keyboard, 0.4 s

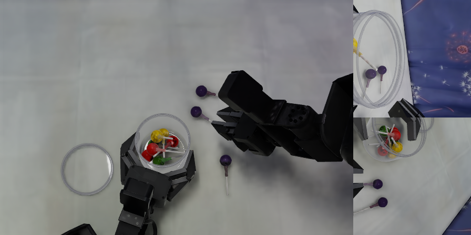R 85 763 223, -52 80 31, 48 -2 87, 14. L -20 811 201, 32 18 93, 94 0 -33, 99. Camera 862, 0 96 29, 100 0 0

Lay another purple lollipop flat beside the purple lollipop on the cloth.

R> d10 f17 w2 i3 j6 L> x19
